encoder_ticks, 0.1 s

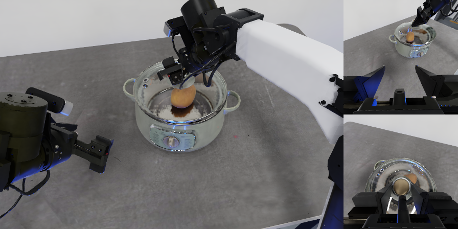R joints 20 105 96 -42 -2 0, 465 -139 187, 56 23 -80, 34 -94 -3, 44. L joints -37 74 58 -22 -1 0, 314 72 193, 62 -45 -64, -59 -81 1, 83. Camera -10 -23 612, 63 -13 -76, -20 -98 0
2271,3237,3146,1566,2021,2046,44,1628,2891,2702,1801,2037,2043,83

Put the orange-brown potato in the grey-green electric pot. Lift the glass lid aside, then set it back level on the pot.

2274,3235,3115,1612,2054,2051,0,1628,2891,2702,1801,2037,2043,84
